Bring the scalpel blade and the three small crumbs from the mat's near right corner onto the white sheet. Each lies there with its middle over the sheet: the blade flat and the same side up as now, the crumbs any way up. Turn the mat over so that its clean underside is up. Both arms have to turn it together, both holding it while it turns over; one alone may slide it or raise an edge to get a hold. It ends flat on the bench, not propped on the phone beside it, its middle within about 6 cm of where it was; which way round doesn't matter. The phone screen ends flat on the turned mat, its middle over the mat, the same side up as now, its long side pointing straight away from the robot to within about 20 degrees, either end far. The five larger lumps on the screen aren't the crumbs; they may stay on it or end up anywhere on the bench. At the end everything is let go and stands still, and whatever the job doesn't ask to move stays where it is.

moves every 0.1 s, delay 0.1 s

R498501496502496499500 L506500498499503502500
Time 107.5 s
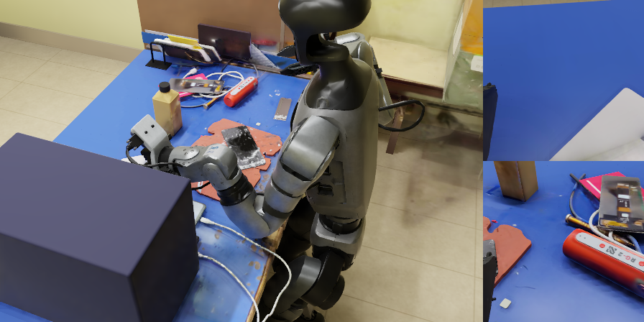C542 R526662518403525495496503600080e582671482 L444667440418530549550496586080e512679404

R496503493504492497500 L513501496498505505500
R492506485509484494500 L527500493497511510500
R489509479512478492500e514485513 L537497492496516514500
R488512474515473490500e515482518 L543495493496520517500
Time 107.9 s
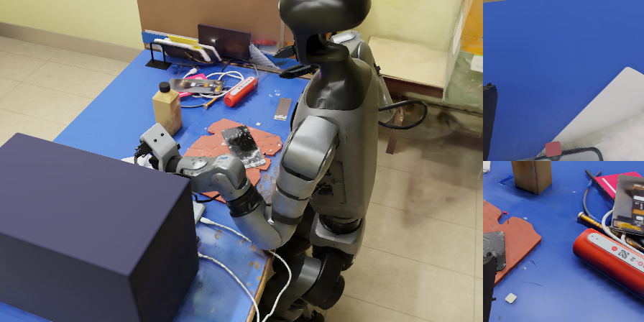C542 R523664514407532483481495598080e583669485 L452671436421529555558504581080e520680397

R486512470515469490500 L542491493497520518500
R484511469515468491500 L540490492497519519500
R486514471515469489500 L539490491497519518500
R487514472516469489500e496478532 L538492490496518518500
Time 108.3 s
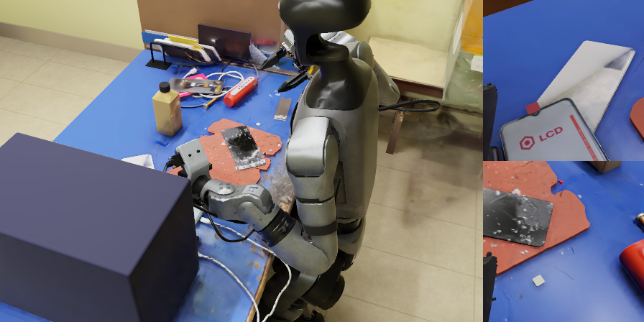C542 R518668503423548458445483582080e585663493 L467671432432518571574518565080e538677384

R487514472516469489500e493473535 L536494488496517518500
R487514471515469490500 L534496487495518518494
R486513470513470490500 L532498485494518518494e520482487
R487513473515471490500 L531501484493519519490
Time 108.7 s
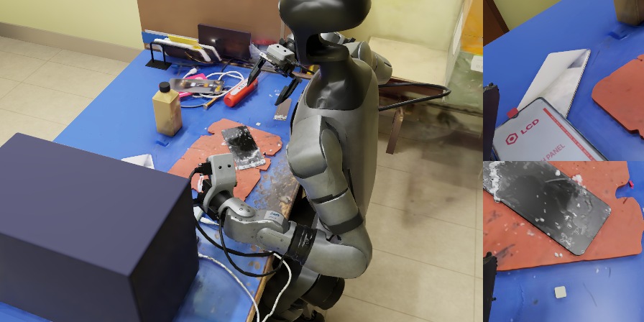C542 R513672493450567445416478549080e578654506 L479671428446511584580537547075e549671378

R489515474515471489500e463468532 L531502483494520519493
R490515475514472488500e459467527 L530503481494521519491
R491515475513473488500 L530505479493522519494
R491515474511474488500 L530505478493521519491
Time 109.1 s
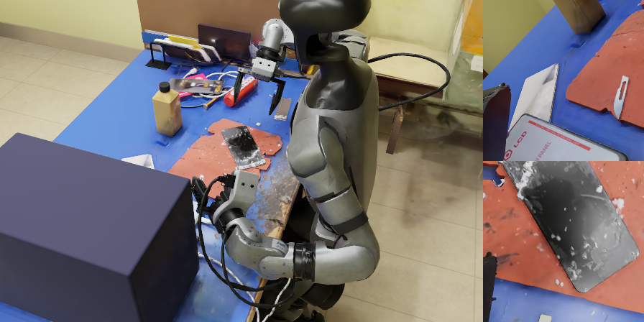C542 R507675483478581446402481511080e563646515 L490672423468508595579558521064e549668374

R493517479514475487500 L530505477493521519493
R494519482514477488500e447495498 L528504478494520519494
R493520485515478489500e451494493 L526504479494519518500
R496522491511484491500 L520503484496513513500
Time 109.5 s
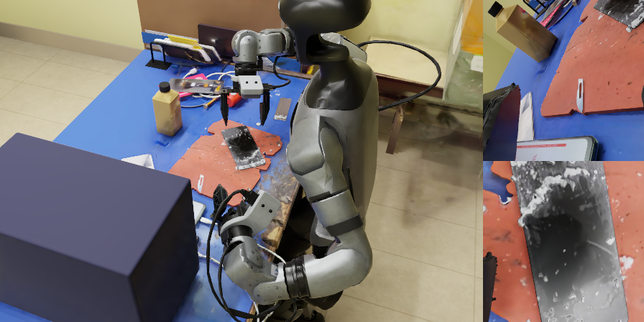C542 R504680475505590458403494478080e546645515 L500674417493511599565576496057e545666370

R496523494507490494500 L515502487497509509500
R497517501504496498500 L508501492499504504500e496490491
R495510502503498502500e495492501 L503500495e497491492
R494504502502500503500e497486503 L501501497
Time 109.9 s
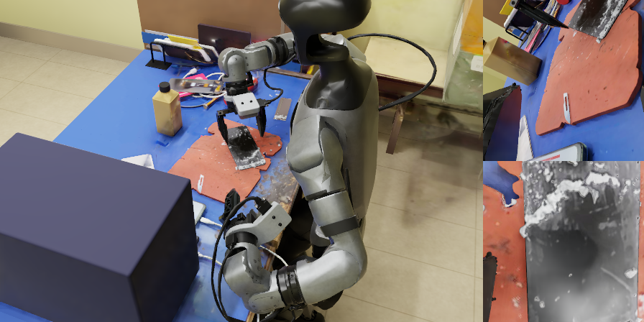C542 R505688474515592464405503468080e539646513 L504674414501513599558581489057e542664368

R495501500 L500501497
R496499498 L500501496
R495497500 L500501496
R494496500e498491502 L500501497
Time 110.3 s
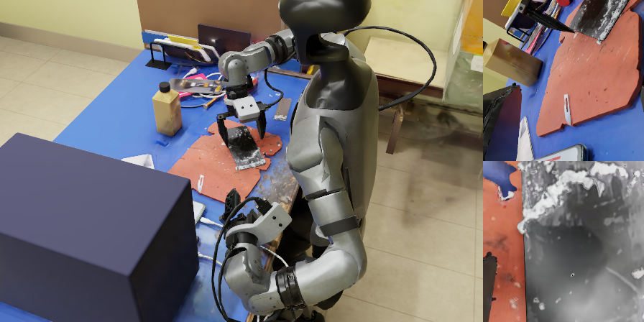C542 R505690474515593465405504468080e538643514 L504675414501512599558581489057e542663367

R494495500e498491502 L499501497
R495495500 L500501497
R495495499 L500501497
R494495500 L500501497
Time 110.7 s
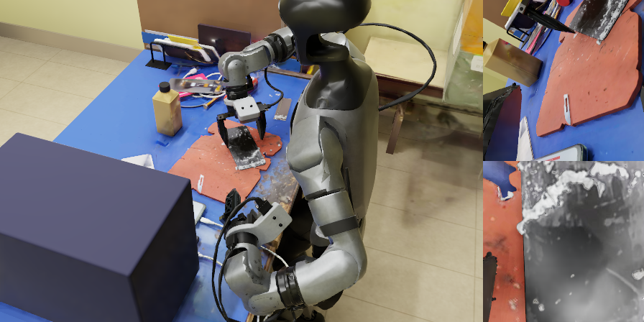C542 R505690474515593465405504468080e538642514 L504675414501513599558581489057e542663367

R494495500 L499501497
R494494500 L499501497
R494494500 L499500497
R494494500 L499500497
R494494500 L499500497
R494494500 L499500497
R495495500 L499500497
R496496500 L499500497
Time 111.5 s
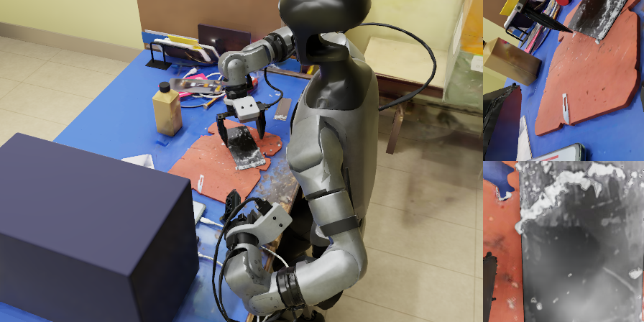C542 R504689474514593465405503468080e538642514 L504675414501513599558581489057e542663367

R497498501 L499500497
R498499501 L499500497
R498499501 L499499498
R498499500
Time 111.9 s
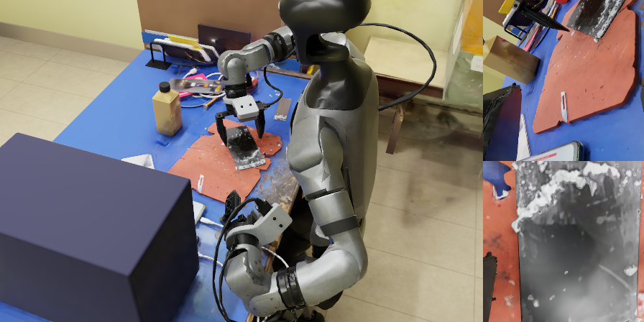C542 R504689474514593465405502468080e538641514 L504675414500513599559580489057e542663367

R498499500
R498499500
R498499500
R498499500
R498499500
R498499500
R498499500
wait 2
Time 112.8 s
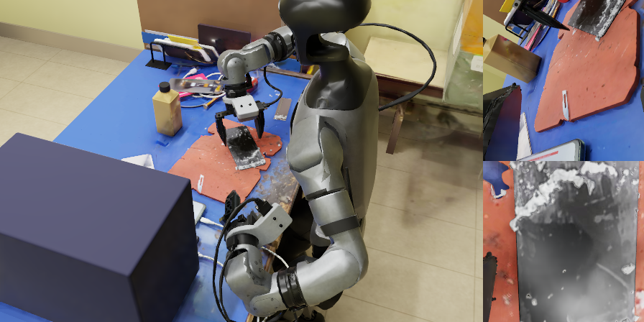C542 R504689474513593465405502469080e538642514 L504675413500513599558580489057e542662367

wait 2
R500503500
R501508501
R501511501500501500500
R502513501
R503511501e500498501
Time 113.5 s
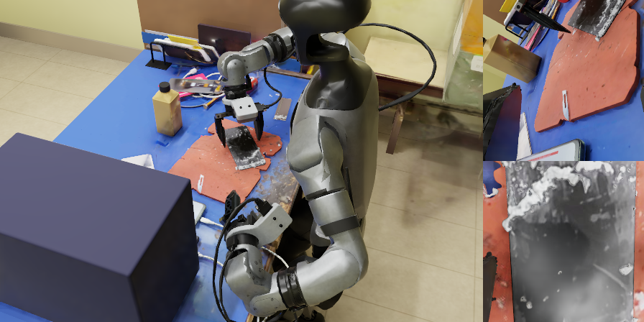C542 R503691474512593464405501470080e538642514 L504675413500513599559580489057e542662367

R503509501e499496501
R504508501
R504507500
R503506501
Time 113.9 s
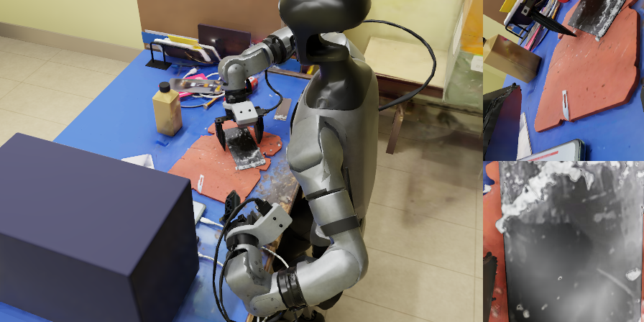C542 R503693474512593465405501470080e538642514 L504675413500513599559580489057e542662367

R503506500
R503505500
R503504500
R503504500500500499494
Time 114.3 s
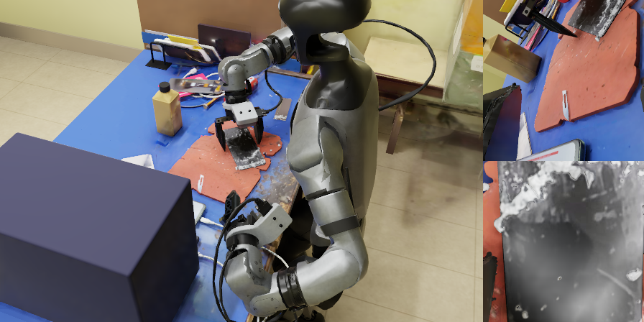C542 R503693474512593465405500469080e537642514 L504675413500513599559580489057e542662367

R503504500500500499494
R503504500500500499488e499496501
R503504500500501499488e499496501
R503504500500501499488
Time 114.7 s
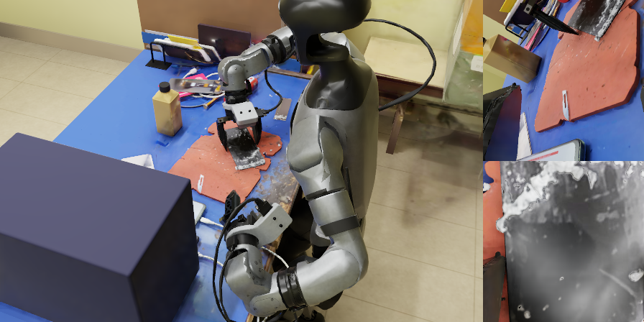C542 R503693474512593465405500469067e537641514 L504675413500513599559580489057e542662367

R503504500500501499488
R503504500500501499494
R503504500500501499494
R503504500500501499494
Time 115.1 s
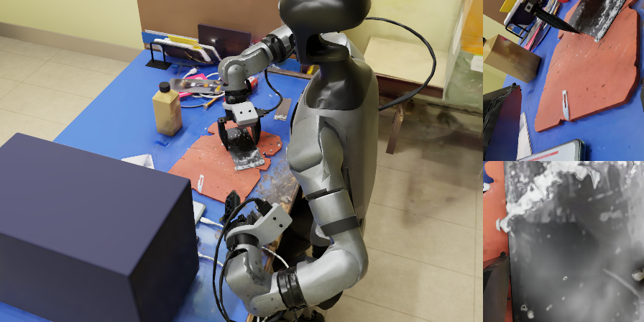C542 R503693474512593465405500469067e537640514 L504675413500513599559580489057e542662367

R503504501500501499504
R503504500
R503504500
R503504500
R503504500
R503504500
R503500500
R503496500
R504487501
R504478502
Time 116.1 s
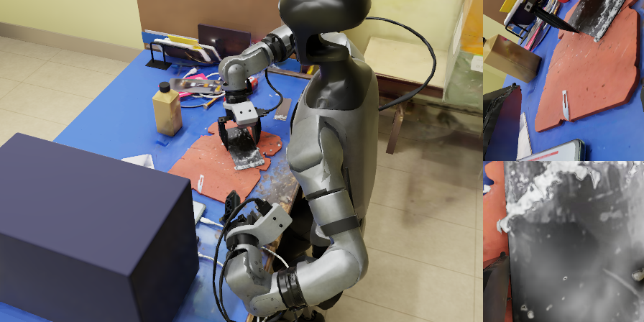C542 R503692474511593465404500470067e538639515 L504675413500513599559580489056e542662367

R512478508499504499500
R521481514499508499500
R535490525499513499500
R543496529499515499500
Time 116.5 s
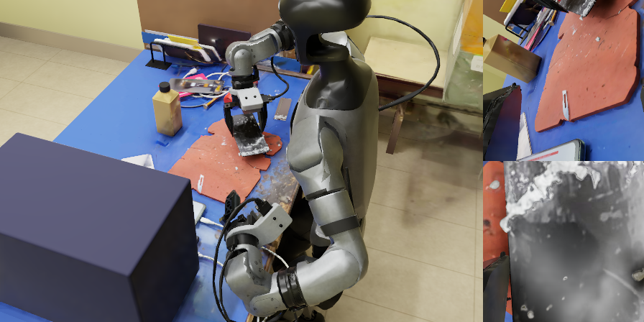C542 R509685481508593465402501481067e548631517 L504675413500513599559580489056e542662367

R548499533498517500500
R547499531497517501500
R547500531497517502500
R546501531496518501500
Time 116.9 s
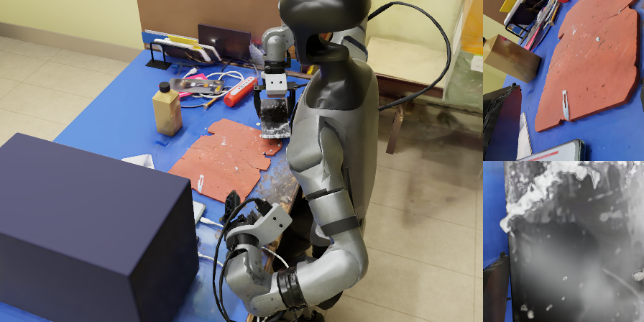C542 R527685495500594465400501504067e565618514 L504675413500513599559580489056e542662367

R548502533496519500500
R550503535497520500500
R546507532498518499500
R543511528498516498500
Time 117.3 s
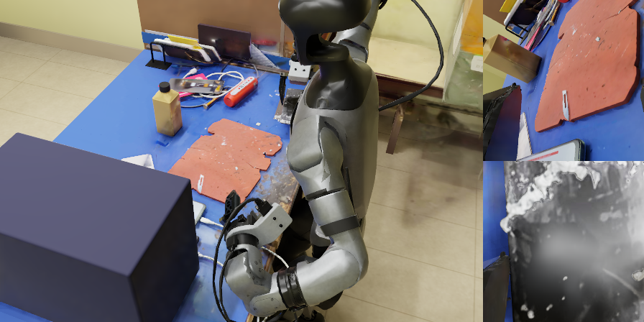C542 R542687508488593464404498528067e569609510 L504675413500513599559580489056e542662367

R532517518499510497500
R523521510500506497500
R516520505500503496500
R515518503500502496500
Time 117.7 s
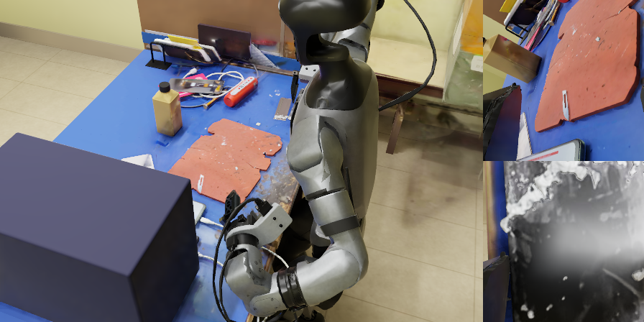C542 R545692511485592463406497533067e569612511 L504675413500513599559580489056e542662367

R515513504501502495500
R515509503501502495500
R514506502501502495500
R514504501500502495500
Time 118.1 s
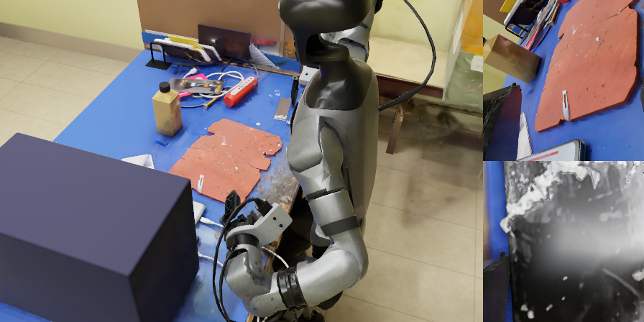C542 R546695512485592464406497533067e569614512 L504675413500513599559580489056e542662367

R514504501500502495514
R513503500500502496513
R514503500500502495509
R515504500500502495500
